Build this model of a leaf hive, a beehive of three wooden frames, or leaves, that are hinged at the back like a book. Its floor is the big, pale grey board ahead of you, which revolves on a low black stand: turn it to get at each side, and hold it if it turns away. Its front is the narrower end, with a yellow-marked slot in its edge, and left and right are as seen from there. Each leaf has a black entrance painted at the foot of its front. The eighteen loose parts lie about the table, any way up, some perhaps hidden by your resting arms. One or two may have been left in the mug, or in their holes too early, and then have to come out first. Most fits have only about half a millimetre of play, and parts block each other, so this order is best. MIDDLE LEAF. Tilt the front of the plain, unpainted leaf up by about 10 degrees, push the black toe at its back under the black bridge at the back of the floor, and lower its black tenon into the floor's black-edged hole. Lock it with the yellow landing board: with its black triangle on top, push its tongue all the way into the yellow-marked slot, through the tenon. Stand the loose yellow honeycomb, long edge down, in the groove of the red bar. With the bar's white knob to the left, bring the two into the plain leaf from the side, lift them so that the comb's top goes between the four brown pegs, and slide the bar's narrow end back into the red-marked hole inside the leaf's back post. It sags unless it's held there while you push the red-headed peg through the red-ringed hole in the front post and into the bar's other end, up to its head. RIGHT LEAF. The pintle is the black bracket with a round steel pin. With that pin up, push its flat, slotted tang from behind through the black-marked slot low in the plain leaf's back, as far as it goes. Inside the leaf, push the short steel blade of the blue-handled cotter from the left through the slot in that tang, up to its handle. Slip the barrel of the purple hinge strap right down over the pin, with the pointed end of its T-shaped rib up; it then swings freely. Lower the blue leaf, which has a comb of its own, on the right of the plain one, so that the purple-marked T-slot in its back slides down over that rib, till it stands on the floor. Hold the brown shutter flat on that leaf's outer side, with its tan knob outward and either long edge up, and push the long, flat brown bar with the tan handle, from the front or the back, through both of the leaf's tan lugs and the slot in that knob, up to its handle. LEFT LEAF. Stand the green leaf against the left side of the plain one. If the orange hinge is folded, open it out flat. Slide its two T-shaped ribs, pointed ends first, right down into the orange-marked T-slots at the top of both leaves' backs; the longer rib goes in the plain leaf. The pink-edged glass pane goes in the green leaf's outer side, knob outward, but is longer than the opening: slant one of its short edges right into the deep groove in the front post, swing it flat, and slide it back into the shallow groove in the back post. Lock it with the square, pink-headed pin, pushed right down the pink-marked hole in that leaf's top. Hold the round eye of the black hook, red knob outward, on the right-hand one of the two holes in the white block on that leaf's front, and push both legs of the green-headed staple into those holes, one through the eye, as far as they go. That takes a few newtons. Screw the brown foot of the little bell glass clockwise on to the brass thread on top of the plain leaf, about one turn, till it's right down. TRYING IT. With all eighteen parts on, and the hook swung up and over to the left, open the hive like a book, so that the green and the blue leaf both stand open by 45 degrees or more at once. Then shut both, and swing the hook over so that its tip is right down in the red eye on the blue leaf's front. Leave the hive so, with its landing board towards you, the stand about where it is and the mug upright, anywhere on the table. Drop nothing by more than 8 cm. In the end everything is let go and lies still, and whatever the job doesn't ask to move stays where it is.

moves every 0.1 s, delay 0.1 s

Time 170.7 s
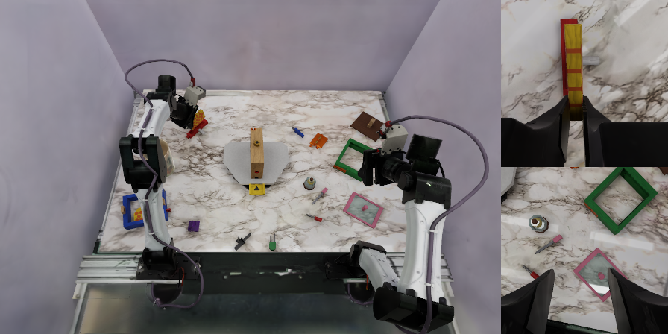C560 R590680353483567572597499524059 L443720423535581547579502438011

L497522509
L497520507
L498513504
L499502503
